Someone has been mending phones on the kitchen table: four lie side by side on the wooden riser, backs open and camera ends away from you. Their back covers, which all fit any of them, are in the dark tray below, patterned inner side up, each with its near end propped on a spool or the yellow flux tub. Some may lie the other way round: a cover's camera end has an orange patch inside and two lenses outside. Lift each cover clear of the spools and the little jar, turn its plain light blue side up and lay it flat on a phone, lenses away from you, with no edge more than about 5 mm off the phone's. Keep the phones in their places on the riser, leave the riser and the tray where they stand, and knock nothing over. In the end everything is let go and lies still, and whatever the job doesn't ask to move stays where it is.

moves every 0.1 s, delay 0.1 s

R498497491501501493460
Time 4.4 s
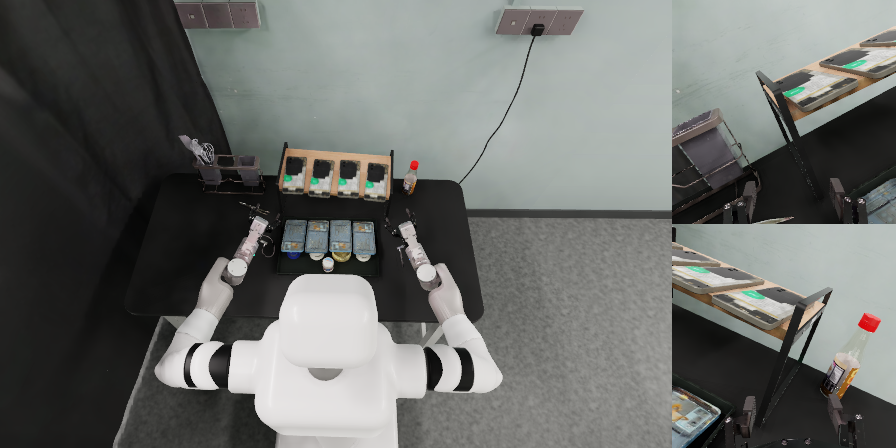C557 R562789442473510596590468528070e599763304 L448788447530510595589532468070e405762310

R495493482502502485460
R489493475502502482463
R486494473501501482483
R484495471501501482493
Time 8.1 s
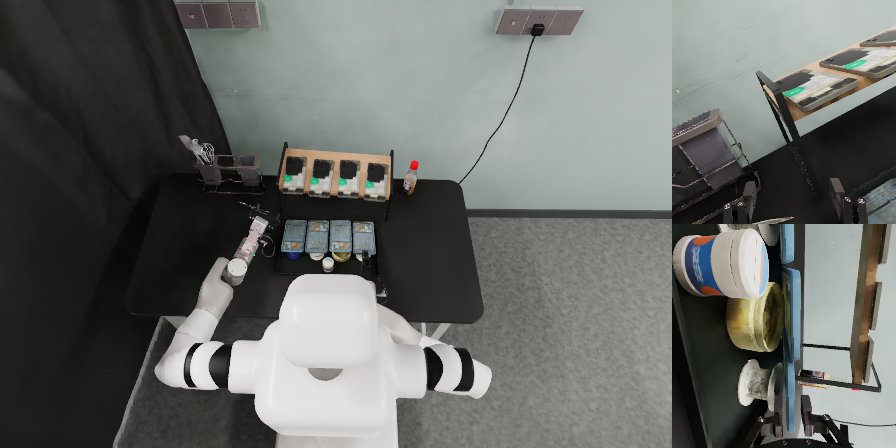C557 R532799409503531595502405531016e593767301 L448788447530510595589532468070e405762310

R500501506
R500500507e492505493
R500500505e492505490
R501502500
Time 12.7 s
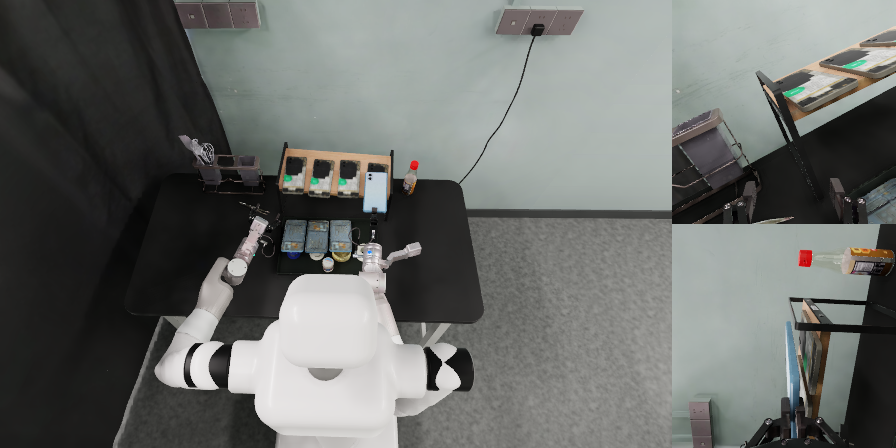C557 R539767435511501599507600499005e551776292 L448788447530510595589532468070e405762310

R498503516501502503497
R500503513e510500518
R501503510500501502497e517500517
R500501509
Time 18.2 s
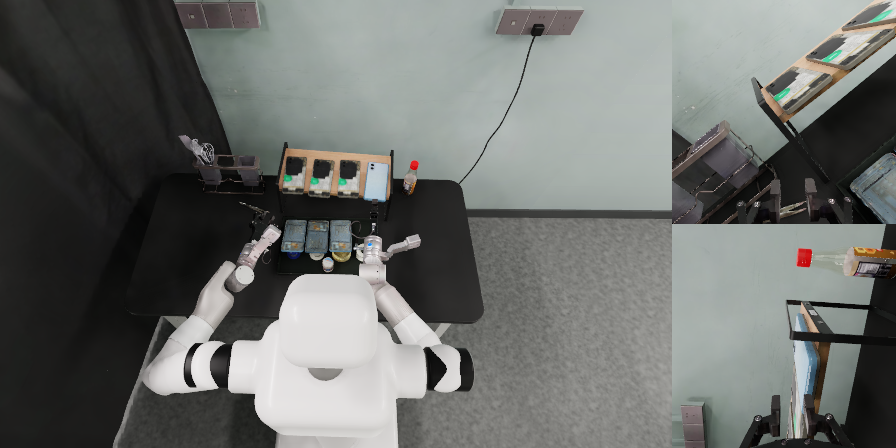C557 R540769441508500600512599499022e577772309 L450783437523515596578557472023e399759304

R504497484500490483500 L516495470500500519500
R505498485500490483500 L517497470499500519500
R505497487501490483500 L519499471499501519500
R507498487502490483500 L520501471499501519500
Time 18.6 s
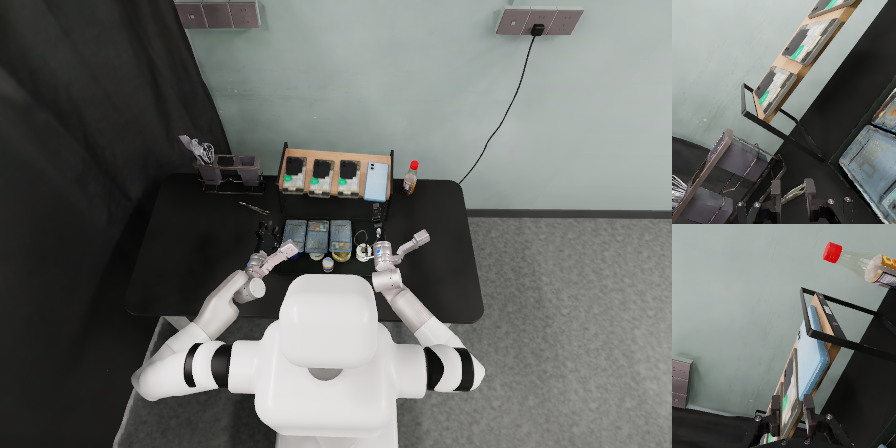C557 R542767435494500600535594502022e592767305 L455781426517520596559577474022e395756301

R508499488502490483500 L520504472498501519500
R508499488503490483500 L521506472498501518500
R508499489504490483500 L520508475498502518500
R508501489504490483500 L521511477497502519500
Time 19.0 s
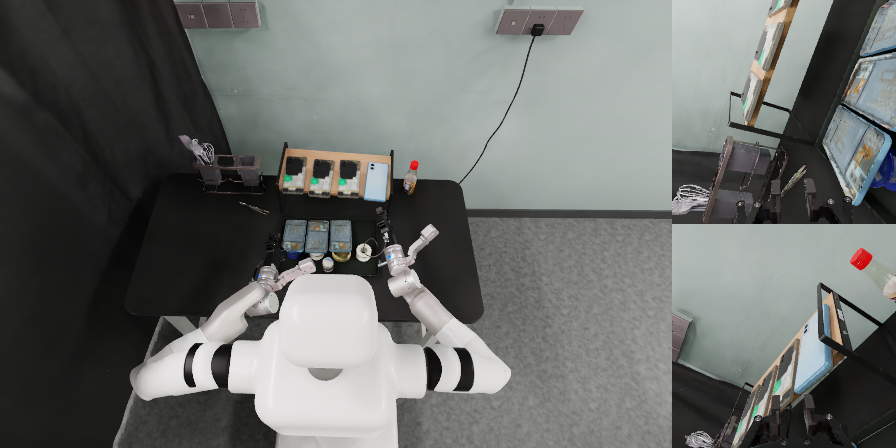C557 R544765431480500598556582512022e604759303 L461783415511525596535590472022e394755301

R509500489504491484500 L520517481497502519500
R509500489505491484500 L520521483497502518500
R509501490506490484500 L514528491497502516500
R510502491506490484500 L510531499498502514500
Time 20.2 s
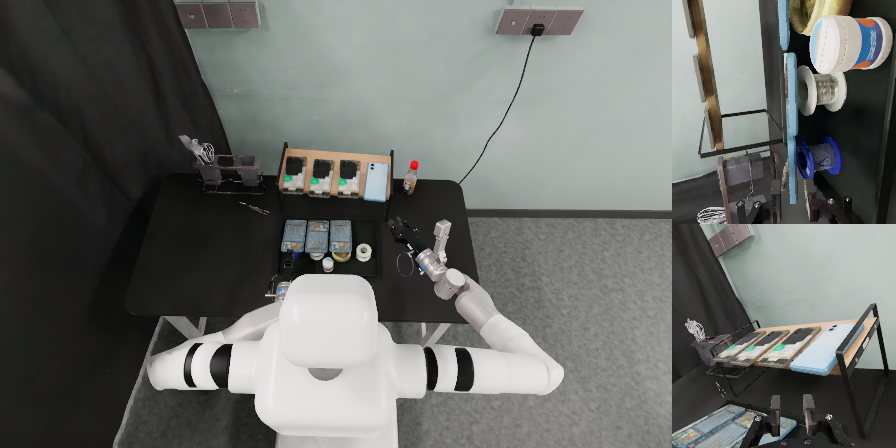C557 R554764420444500583579529553022e623737299 L469797407503532595499595468022e400759307

R510500495508493490500
R508501496507494492500
R508502496506495493500 Le505505489
R508500497506495493500 Le506506487
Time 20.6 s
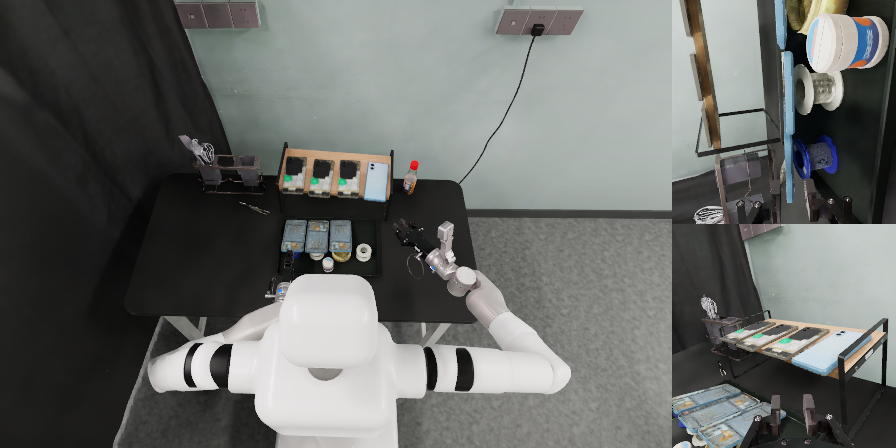C557 R557764418436500577576512564022e624733299 L469797407503532595499595468022e401760305

R508500497507495492500 L499502498
R507500497506496494500
R504501499502498497500
R502501500 Le504503492
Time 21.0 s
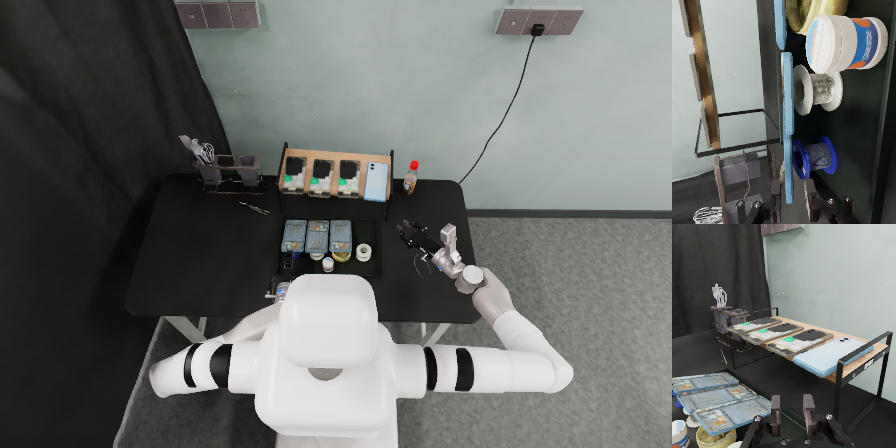C557 R559764417431500573573501569022e625732299 L469797407503532595499595468022e402761303

Le504503493
hold
hold
hold
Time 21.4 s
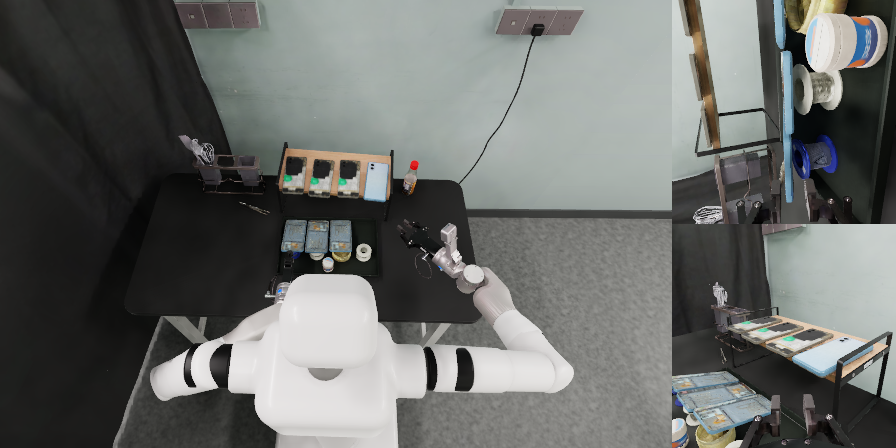C557 R559764417431500572572500569022e625732299 L469797407503532595499595468022e403762302

L501500506
L501502510
L500501510
L499501509500499501493
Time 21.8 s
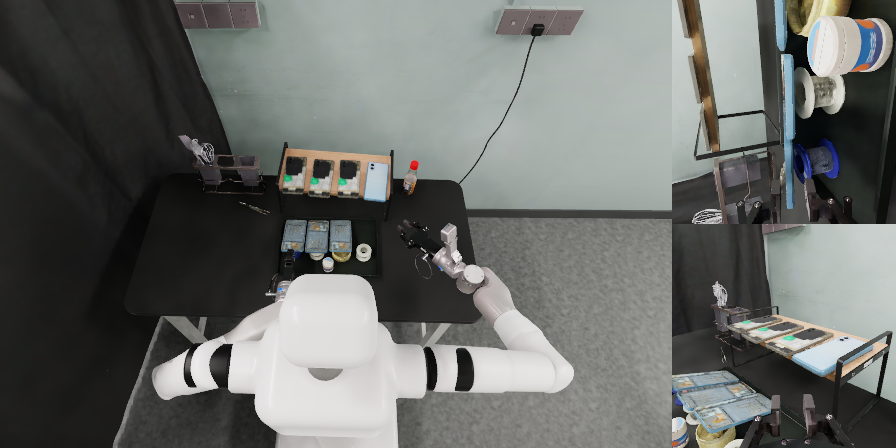C557 R560764417431500572572500569022e625732299 L470798409504533594499595467022e404763302

L500501509500500501493e510506496
L500501509500500500495e511507494
L498504504
L498504505
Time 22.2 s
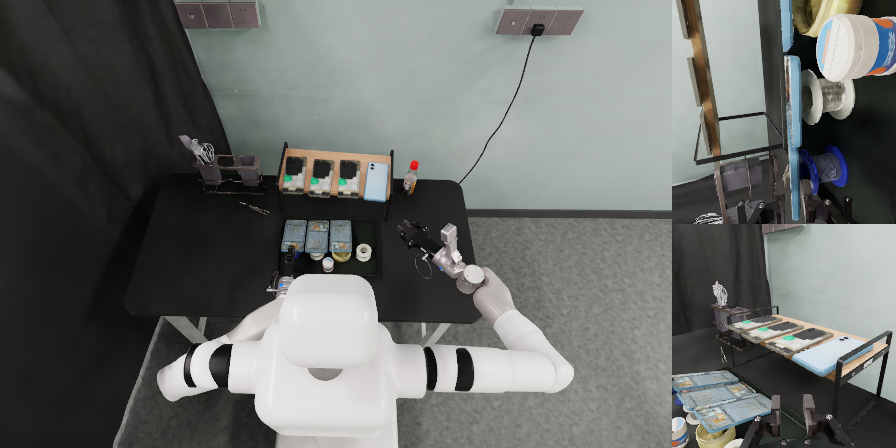C557 R560764417431500572572500569022e625732299 L470798412503533594500595467016e406764302

L499504506
L499502505
L499500503e506504495
Le506504493
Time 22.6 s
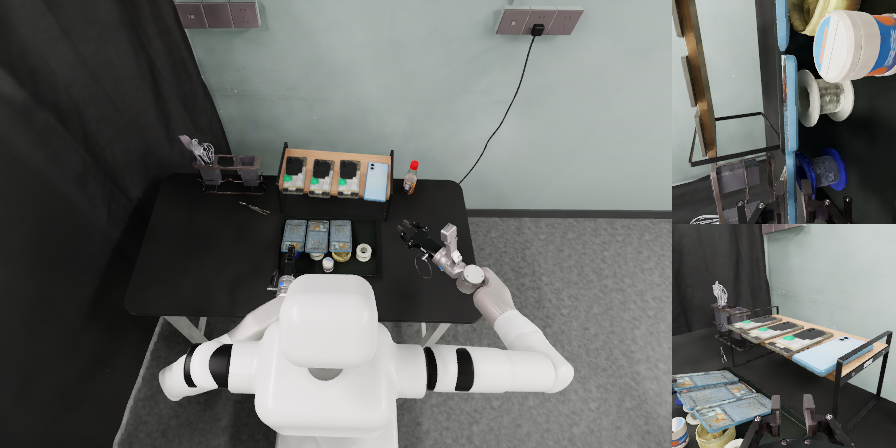C557 R560764417431500572572500569022e625732299 L470799413503533594499594467016e407765302

L498502499500499500484
L499502499500500501484
L499501500500500501492
hold
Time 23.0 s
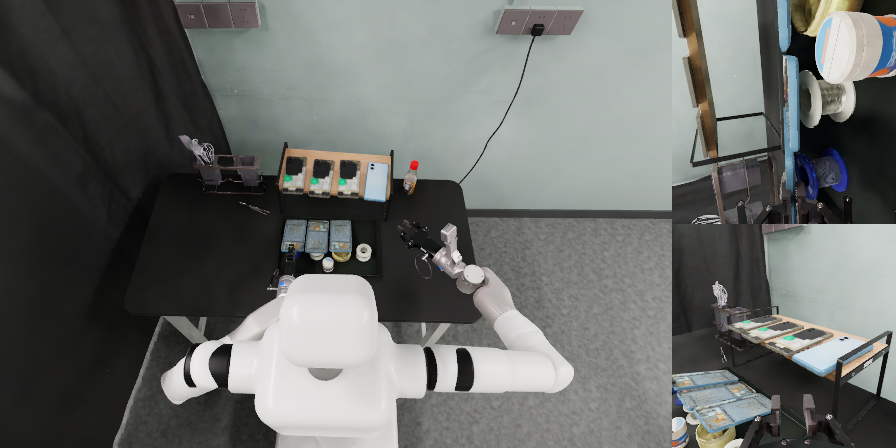C557 R560764417431500572572500569022e625732299 L470799413503533594499595467004e409766300

hold
hold
hold
hold
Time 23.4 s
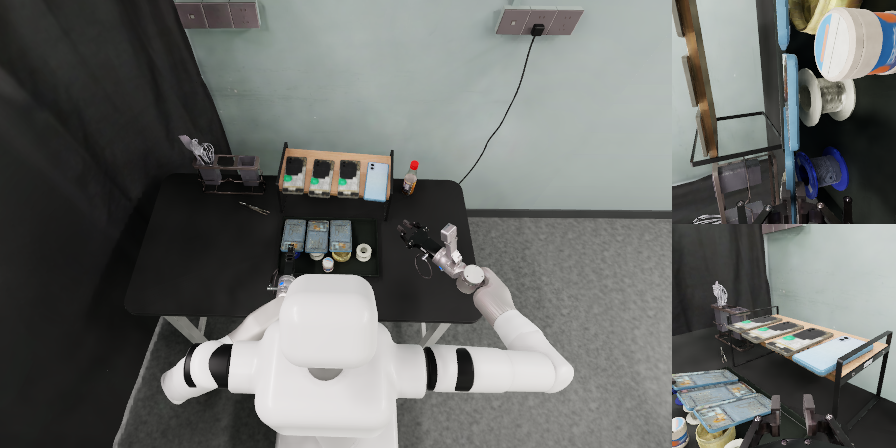C557 R560764417431500572572500569022e625732299 L470799413503532595499595468004e408765300

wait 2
R501501497500498500500 L501489497502501499496
R502501494500495500500 L502478494504501498496
R502502494500494500500 L505468491506505493496
R501501494501494500500 L508466490507508489496
R500500496501496500500 L504477492505506492496
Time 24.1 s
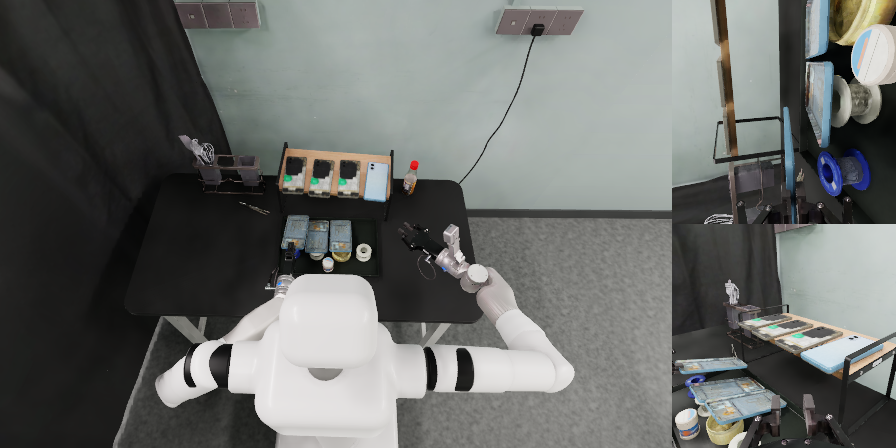C557 R560765414426501567567500574022e625732299 L472789411510526596504596473004e405764298

R499501496500496500500 L505482493503507491496
R497501494500494501500 L509480493503510487496
R495501494500493501500 L507478493503511485496
R494501494500493500500 L506482493501512485496
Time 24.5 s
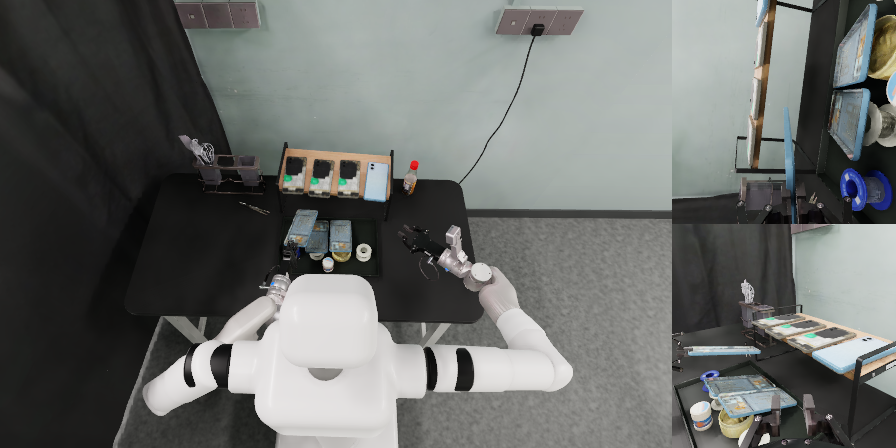C557 R559765412421500561561500579022e625732300 L475781409525518595518596477004e400760293

R493501494500493500500 L505485494500512485496
R493501494500494500500 L505486495499512485496
R491501495500494500500 L505488496498512486496
R490501494500493500500 L504490497497512487496
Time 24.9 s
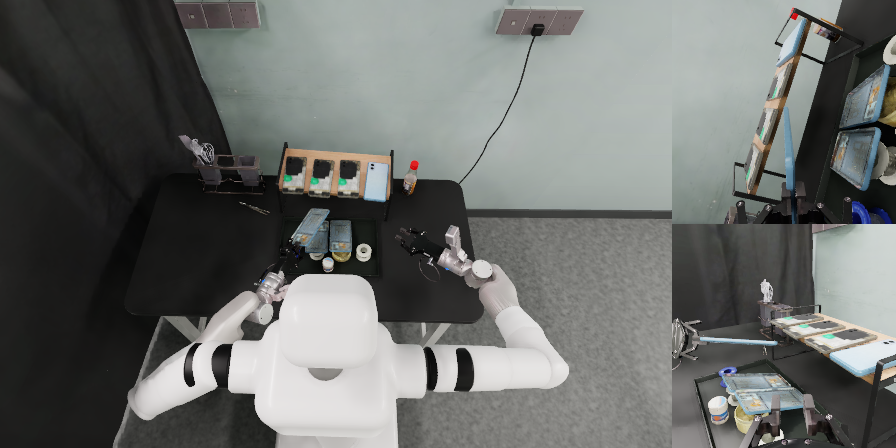C557 R556765409415500553553499585022e624734302 L478774406546512588534589470004e395755290

R489500495500493501500 L503492497496513487496
R489500495500493501500 L503493497495513487496
R488501495500493500500 L502493499494512488496
R488501495500493500500 L503493500494513489496
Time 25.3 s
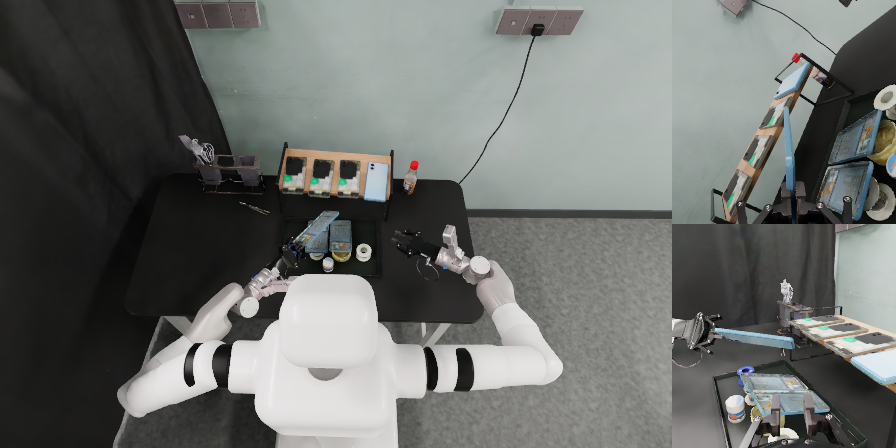C557 R552766406410500544544500590022e622736305 L481771405563507577544578456004e391752292

R487500495500493500500 L503493500493513489496
R486500495500493500500 L502494501492513489496
R485500496500493500500 L502494500492513490496
R485500496500493501500 L501494501491512491496
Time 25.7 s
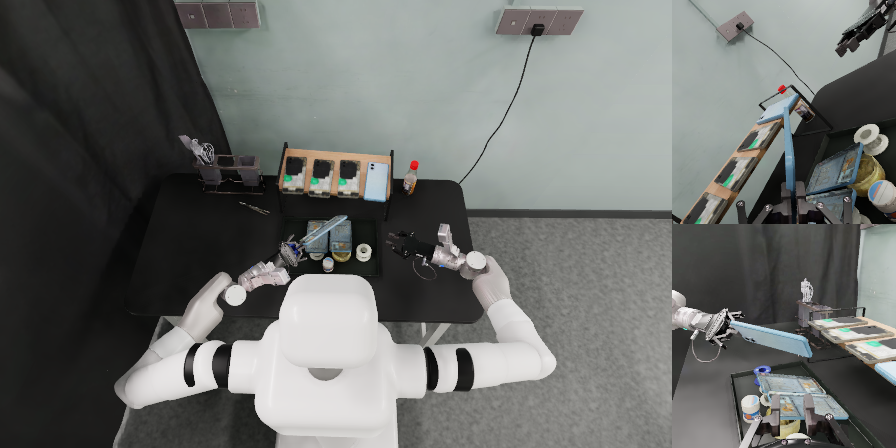C557 R547766404406500534534500594022e620739308 L483769404578504562546564438004e389750296

R485499496500493501500 L502495500490513491496
R485500496500493500500 L502496501490513492496
R484500496500493500500 L501497502490513493496
R483500496500493500500 L502496501490513493496
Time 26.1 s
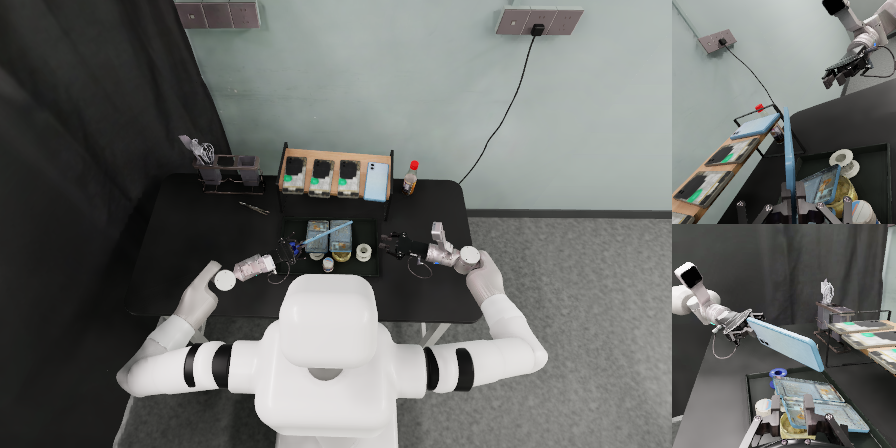C557 R541766402403500525525500597022e618741312 L484768403589503545539547421004e389750303

R483500497500492500500 L501496501489513493496
R483499497500492500500 L502496501488513494496
R483499498500493501500 L501498503488513495496
R485499498500494501500 L501498503489512496496
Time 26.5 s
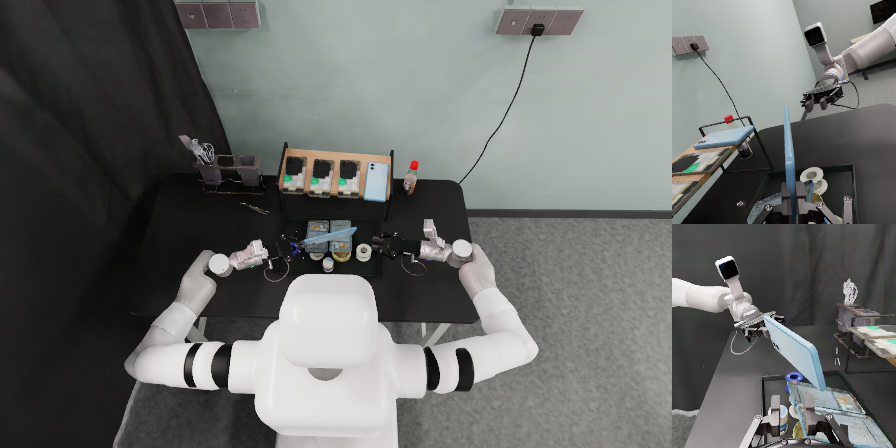C557 R534766401401500513513500599022e615743317 L485767402597501524523526406004e392751312

R489500499500496500500e497496511 L500498503493507498496
R491500500500497500500e499494510 L501498502493506498496
R493501500500497499500 L501499500492508498496
R492500499500497500500 L501499501492508499496
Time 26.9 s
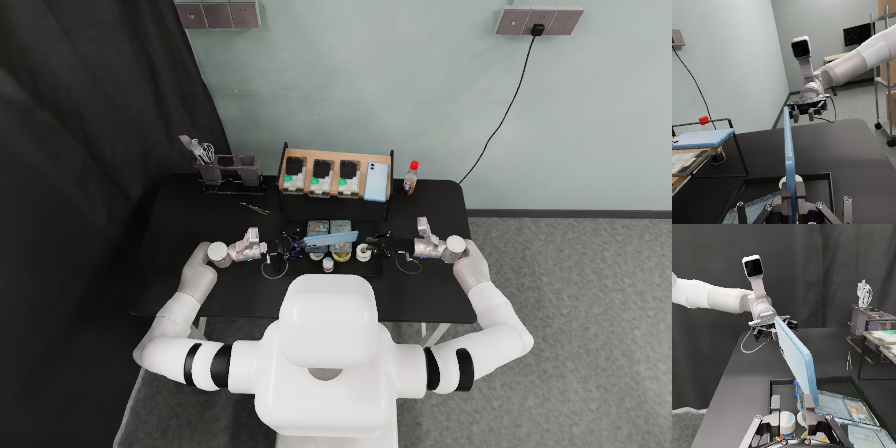C557 R531766401400500508508500600022e613743321 L485766402599500512512514402004e395752318

R493499499 L500498502495505499496
R493500499500497500500 L501498502494506499496
R492500500500496500500 L501500500491509499496e503491522
R492499500500497500500e497496510 L501498502491509499496e502489523
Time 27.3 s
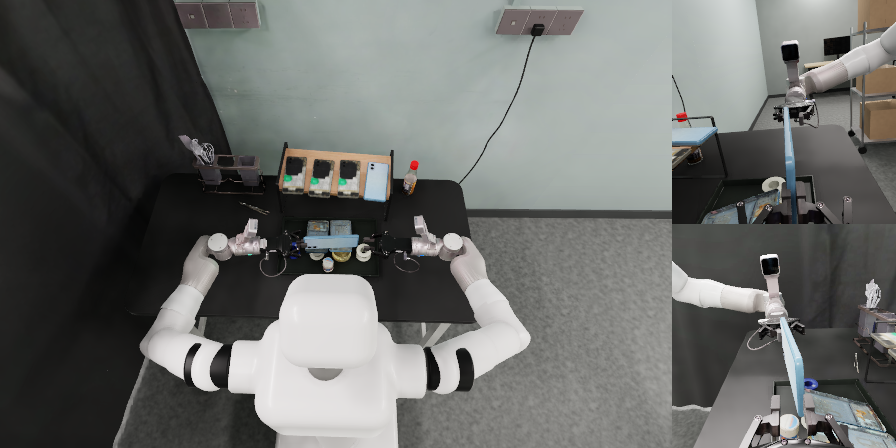C557 R529766400400500504504500600022e612743323 L485766402600499504504505400004e397751323

R495500500e500494506 L499501502496505501496
L500499502
hold
hold
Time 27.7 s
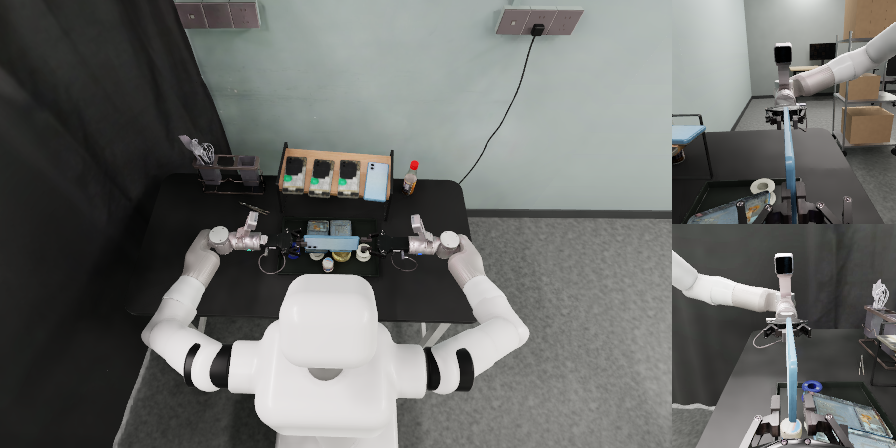C557 R527766400400500502502500600022e611742325 L485766402600500498498500400004e398749328

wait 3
R495500500
R491501499500501500500
R491501498
R492502497
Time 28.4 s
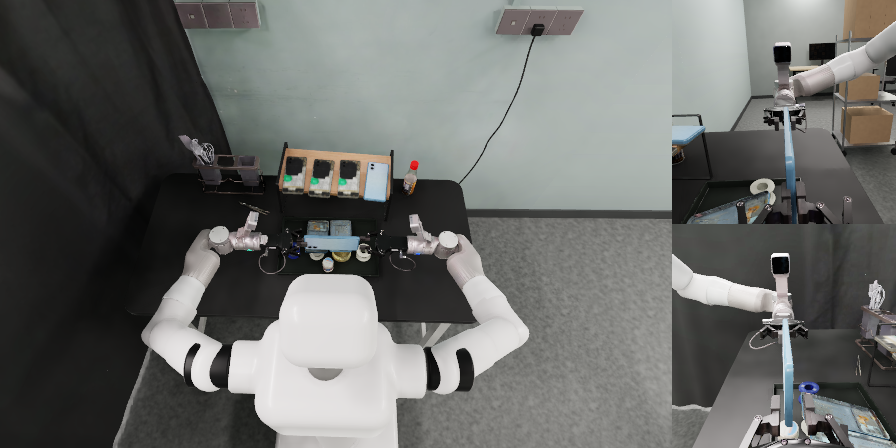C557 R525766401400500504504499600022e611742325 L485766402600500497497500400004e398749328

R492502498
R490501498e501496503
R491501498e501495503
R493500498
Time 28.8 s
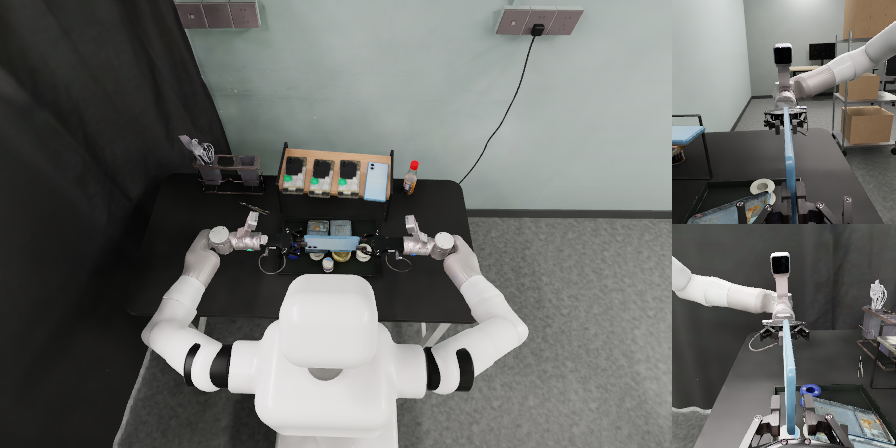C557 R522766401400500504504500600022e611742326 L485766402600500497497500400004e398749328

R496500499500500500493
R497500499500500500493
R498501499499500500480
R499501498499500500484
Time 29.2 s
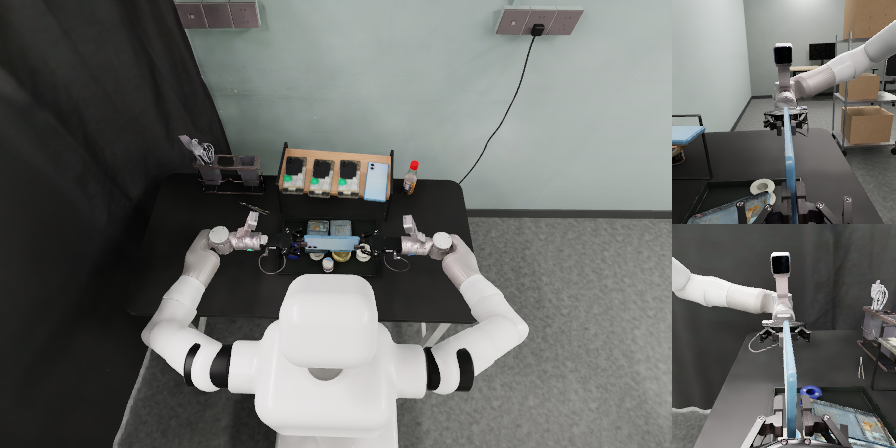C557 R521766401400500504504500600008e611741326 L485766402600500498498500400005e398749328

R499501498500500500493
hold
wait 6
L500500500500500500518
L500500500500500500518
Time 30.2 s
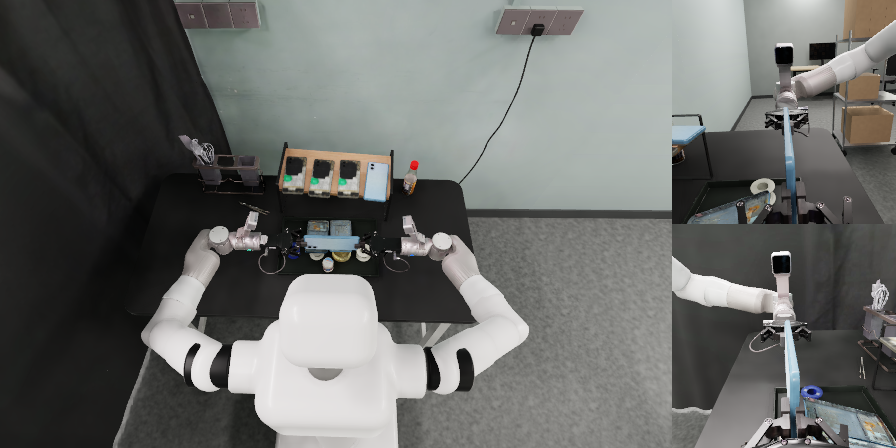C557 R521766400400500504504500600005e611742326 L485766402600500498497500400005e398749328

L500500500500500500515
hold
hold
hold
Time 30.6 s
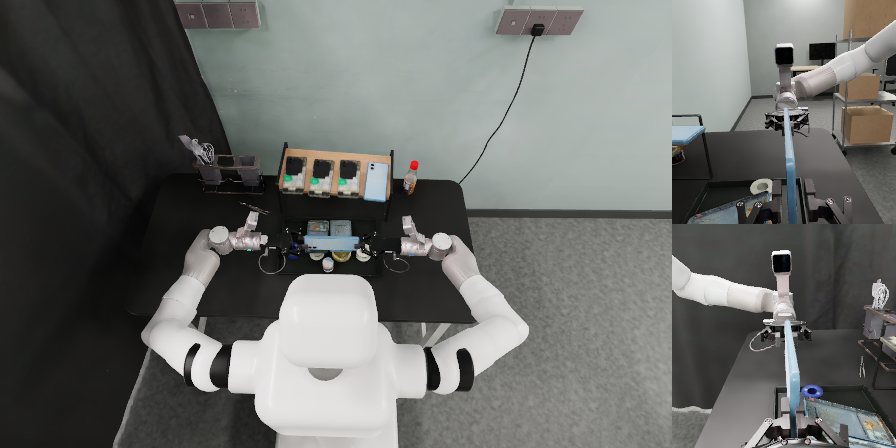C557 R521767400400500504504500600005e611741326 L485766402600500497497500400021e398749328

hold
R504499501 L493500500
R508499501 L487500500
R509497502494506500497 L486501502500498500500
R508495504488512500497 L489502502500496500500e489490496
R504495502485513501497 L489503501499495500500e486489494
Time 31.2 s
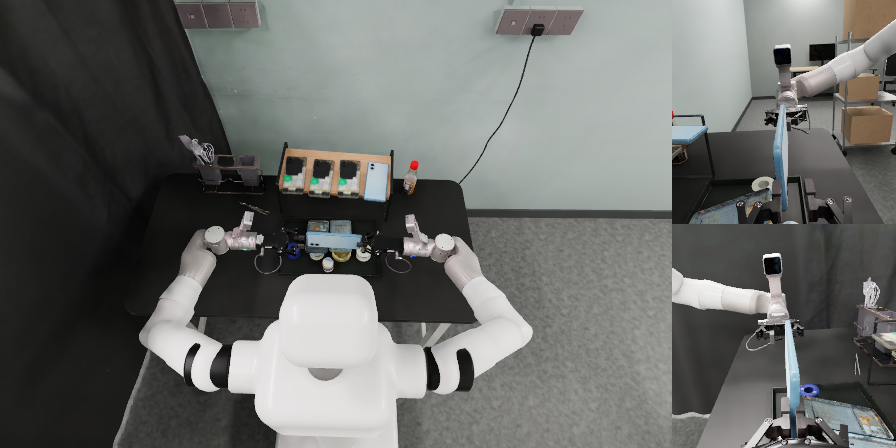C557 R523766401401500510510506599005e613740324 L481765402600499499499500400021e396748327

R501495502485512502497 L488503500499496502500
R499496503486512503497 L487501502500495501500
R499497503486513503497 L486502502500494500500
R498497503486513504497 L486502503499493500500
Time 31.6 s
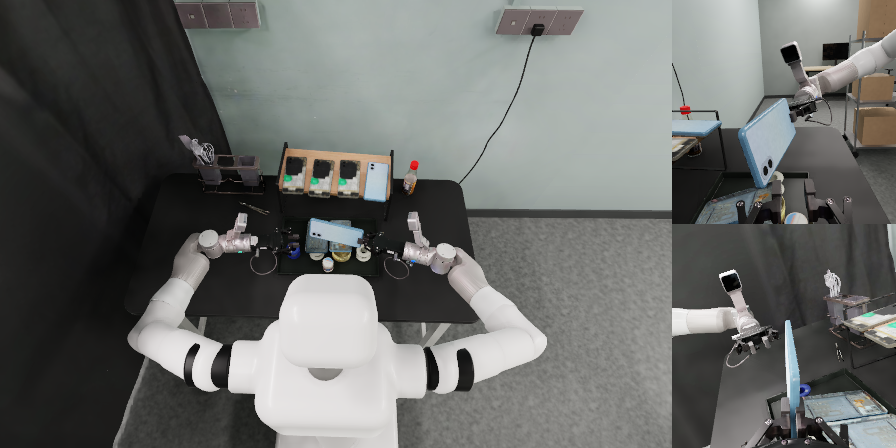C557 R524764404404500529528527592005e618737317 L477765403600499506506500400021e392744325

R497497504486512505497 L487502503499492501500e487490489
R496497505486512505497 L487501503500492501500e487489489
R497497506487513506497 L488503502500493501500
R496497506487513507497 L489503503499493500500
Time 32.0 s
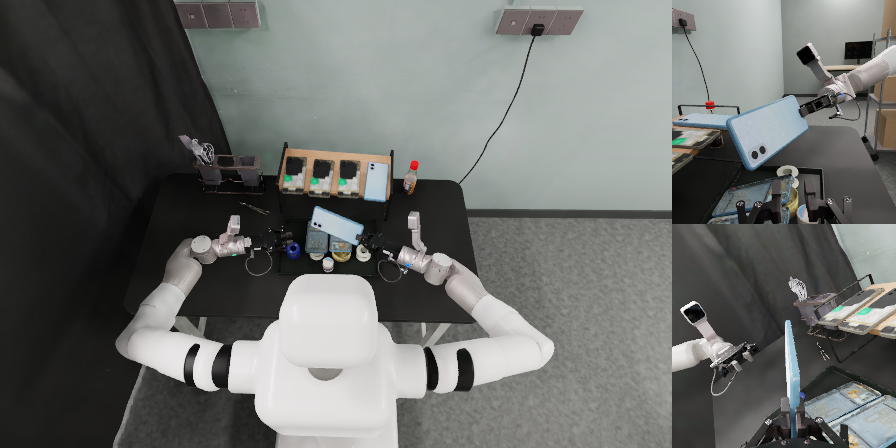C557 R523763407412500547542548577005e621736312 L472765405599500517517500401021e387742320

R496498506487512507497 L489502503499493500500
R495497507488512508497 L489501503500493500500
R496497509489513509497 L489501504500493500500
R494498509490513510497 L490502504500493501500
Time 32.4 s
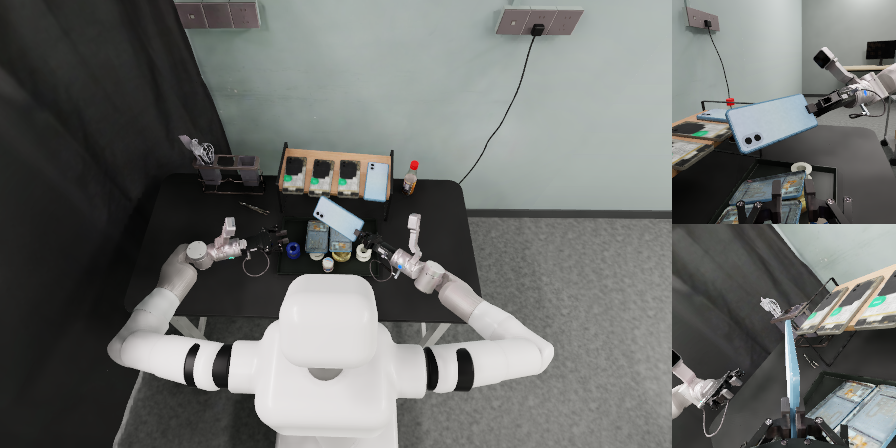C557 R522762411423501563548565558005e620738309 L468765407596499526526500404021e385740317

R494498509490513510497 L490501504500493501500
R494499510490513510497 L490501504499493500500
R494498511490513511497 L490501505499493500500
R494499512491513512497 L491502504500493500500
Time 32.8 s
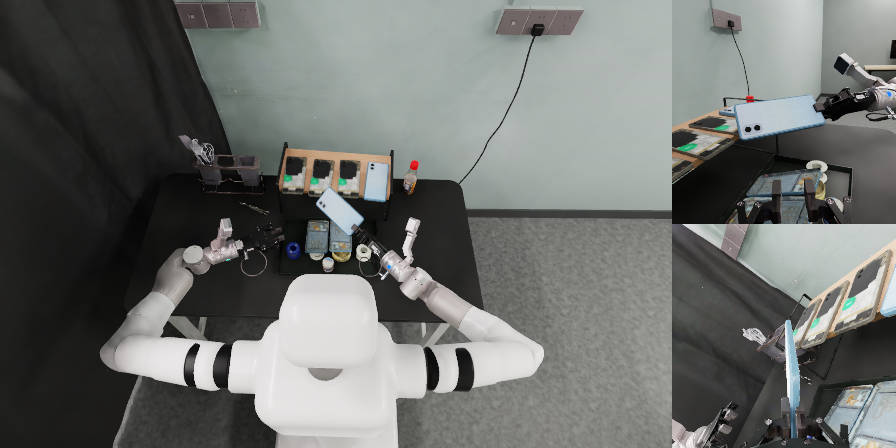C557 R521762415437501577548579538005e617744309 L464765410593499536536500407021e382738314

R494499512492514512497 L491501504500492500500
R494500513493514512497 L491502504499492500500
R494499513493514512497 L491501504499493501500
R496501516494514513497 L491501505500493501500
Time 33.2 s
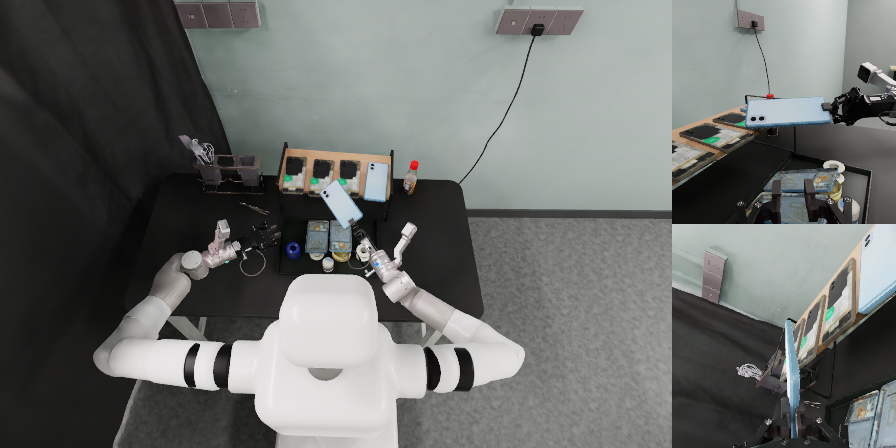C557 R519762421453501589539590520005e609753311 L461765412589499546546500411021e381736311

R496502517495514513497 L491500505500493500500
R496505519495515513497 L492501504500493500500
R496504520495515513497 L492501505500493500500
R496506523496515512497 L492502505499493500500
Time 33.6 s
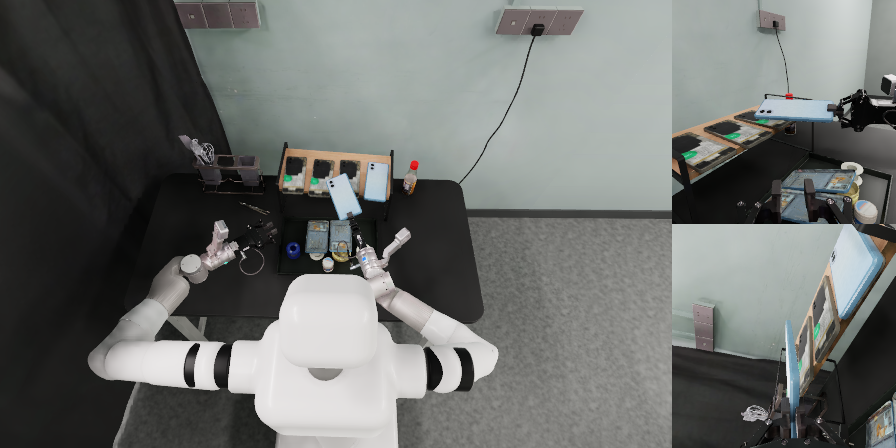C557 R518764429476501597522597505005e594763314 L457764415583499556556500417021e379733309

R497506525498515512497 L492501505499493501500
R498506527499515511497 L493501504500494501500
R499507526499513509497 L494501503500495500500
R500506522499510507497 L495502502500496500500
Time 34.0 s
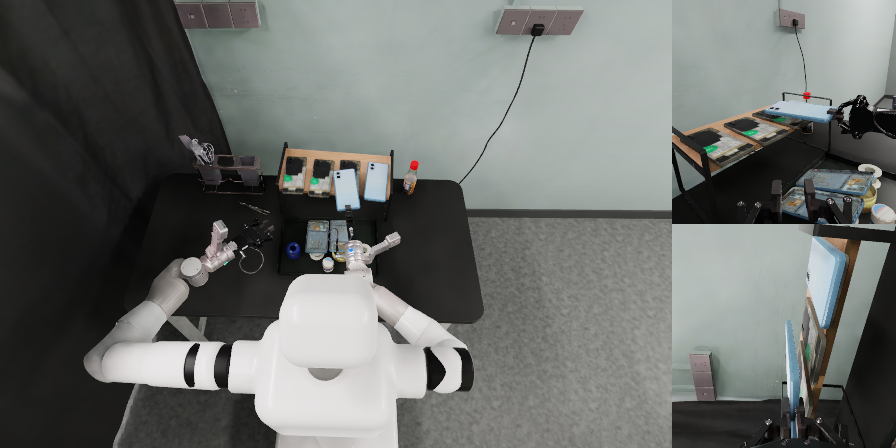C557 R517767437493501600508600500005e580769318 L455764417578500563563500422021e378732307

R501503513500506504497e476505501 L497501501
R501502511500504502497e482503500 L497501501500498500500
R501504511500504501497 L497501502499497500500
R501504511500504501497 L497501501
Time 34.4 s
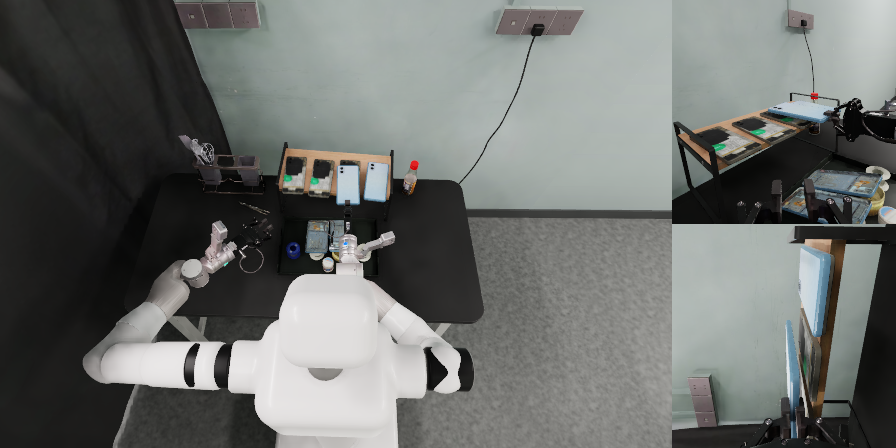C557 R517768443502501600503600499005e570770320 L454764418575499566566500425021e378732307

R502501510501503501497 L498501501500498501500
R502501509501502501497 L497502501
R501502508500502501497 L498502500500498500500
R500501508500502501497 L497501501
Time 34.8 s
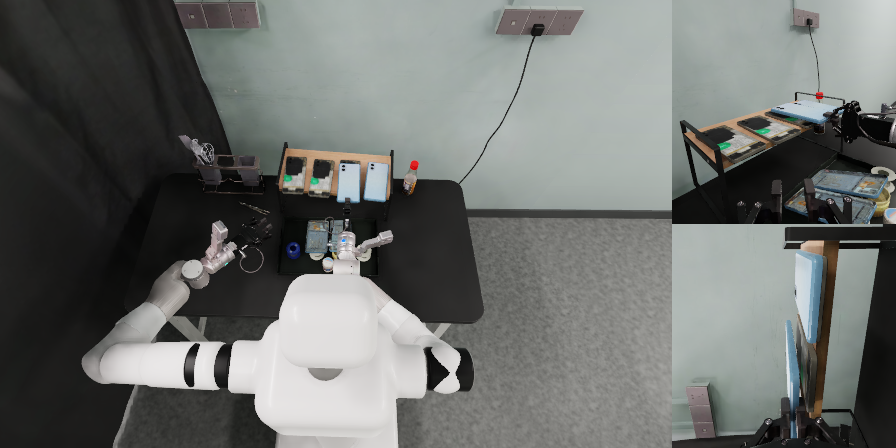C557 R517770446506501600501600499005e566770322 L453764419573499568568500427021e378732306

R501500508500503501497 L498501501
R502500505 L498501501
R501499502 L498501501
R501499501 L498501501
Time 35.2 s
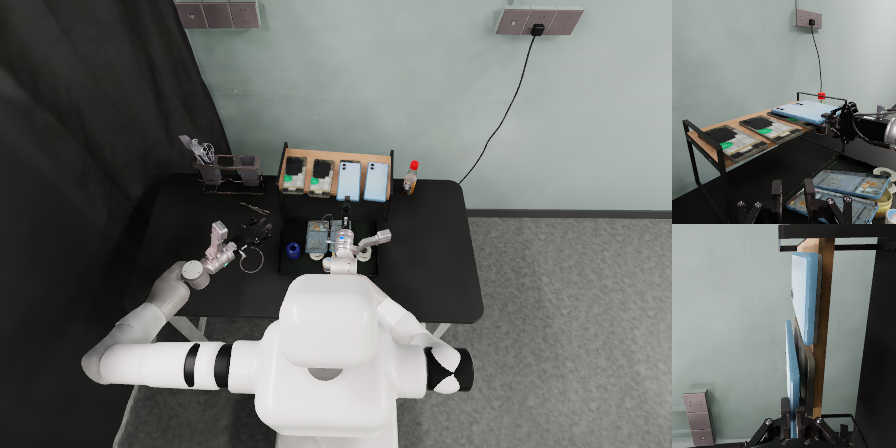C557 R517771448508501600500600498005e563770323 L453764419573499568568500427021e378732306

R501499501 L498501501
R501499501
R501499501
hold
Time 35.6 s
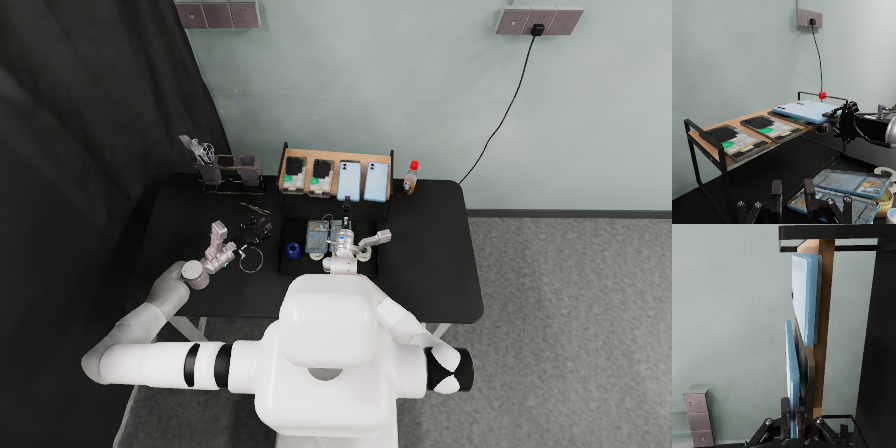C557 R517770448508501600500600499005e563770323 L452764419573499568568500427021e378732306

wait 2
R500502502
R499504504500499499497
R499505504
R500505503
R500506503
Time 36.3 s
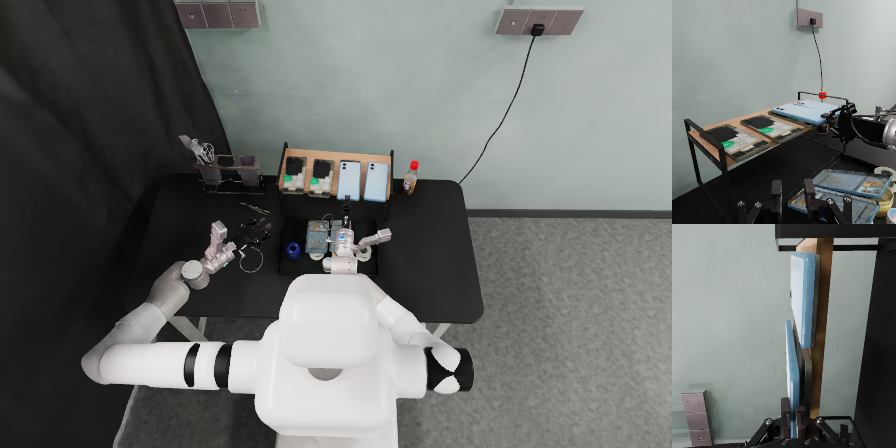C557 R518772450508501600501600499005e563770324 L452764419573499568568500427021e378732306

R499505502
R499504501
R499502500
Re503498504
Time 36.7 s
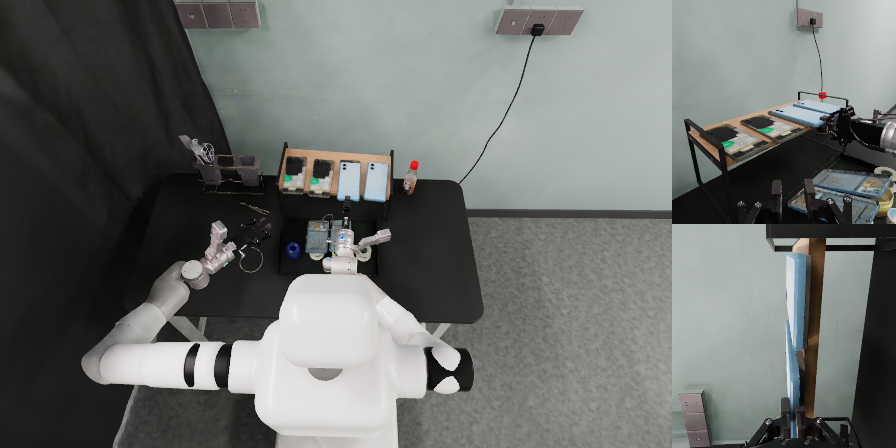C557 R518773450508501600501600499005e562770324 L452764419573499568568500427021e378732306

Re504498504
hold
hold
hold
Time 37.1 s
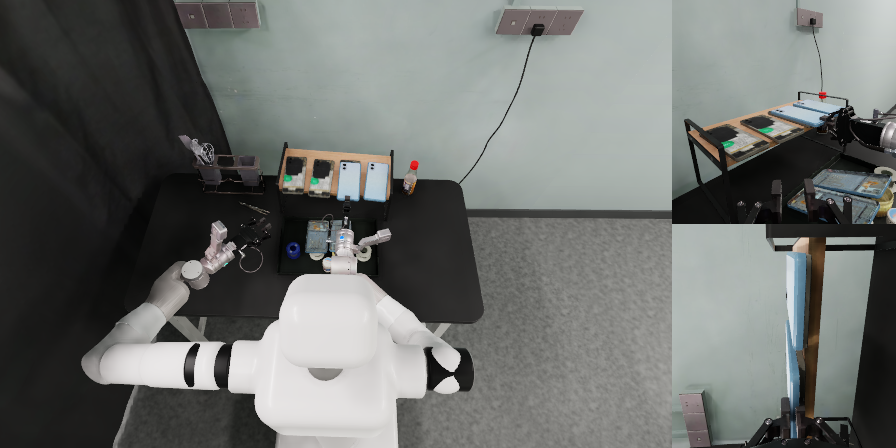C557 R517773450508501600501600499005e563769325 L452764419573499568568500427021e378732306

hold
hold
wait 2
R500501500500500500514
R500501500500500500509
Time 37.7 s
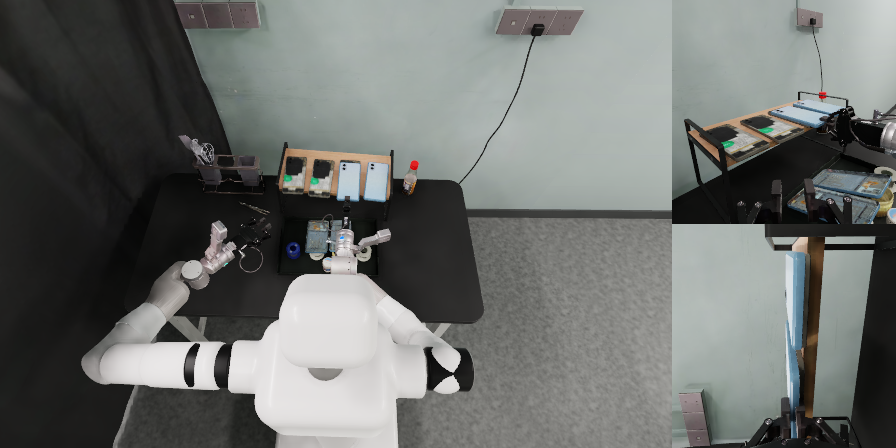C557 R517774450507501600501600499005e563769324 L452764419573499568568500427021e378732306

R500500498501500500516
R500500496500500500509
R500500491500500500507
R499497488
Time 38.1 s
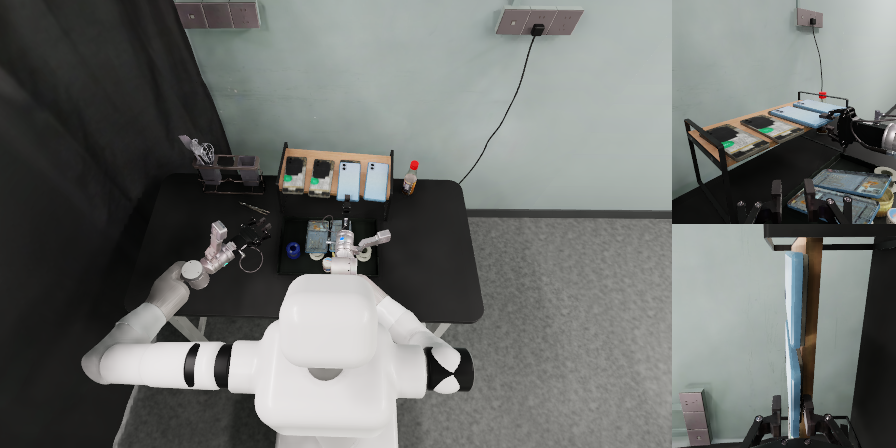C557 R517773449507501600501600499021e564770324 L452764419573499568568500427021e378732306

R499498489
R499497492
R500495496
R500494499
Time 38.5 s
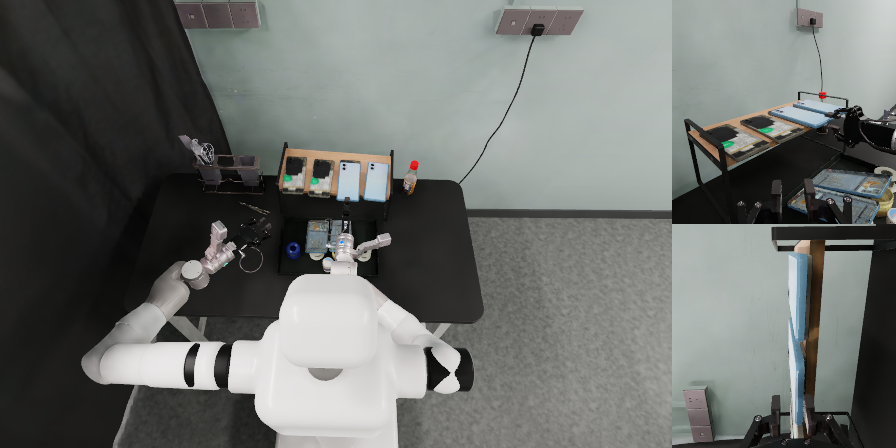C557 R517772445507501600501600499022e565770322 L452764419573499568568500427021e378732306

R500495505
R500496509
R500498507
R501497506
